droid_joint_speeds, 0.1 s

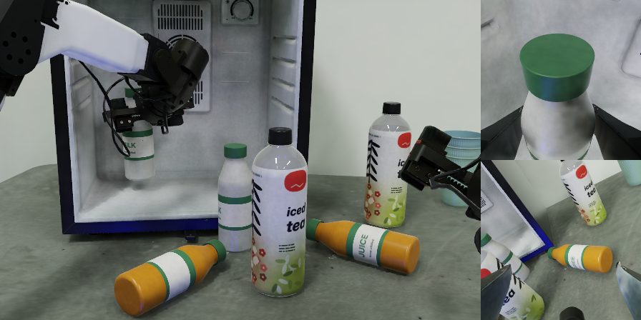R joints 5 7 12 -16 -10 29, 231 -248 178, 94 27 -22, 12 -85 -51, 88. L joints -22 125 107 -27 -55 -42, 560 235 178, 66 62 -43, 69 -72 2, 56. Camera -339 -108 346, 96 15 -25, 16 -99 0

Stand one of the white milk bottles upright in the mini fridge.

[0.00, 0.00, 0.00, 0.00, 0.00, 0.00, 0.00, 0.04, 0.04, -0.10, 0.18, 0.04, 0.02, 0.52]
